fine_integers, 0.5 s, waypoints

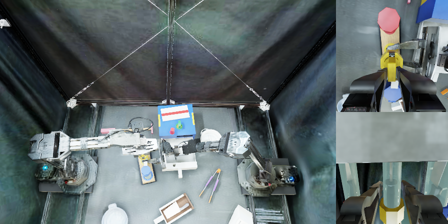R 71 119 112, -18 98 -5, -98 -18 0, 32. L 65 120 201, 8 -1 -100, 19 -98 2, 12. Camera -223 13 1228, 44 -1 -90, 1 -100 2
7070,11949,11212,-13814,11578,13123,3169,6480,11971,20067,31099,3044,1278,1240

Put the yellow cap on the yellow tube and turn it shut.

7082,11954,11214,-13813,11580,13123,0,6519,12039,19601,31308,2479,1221,0
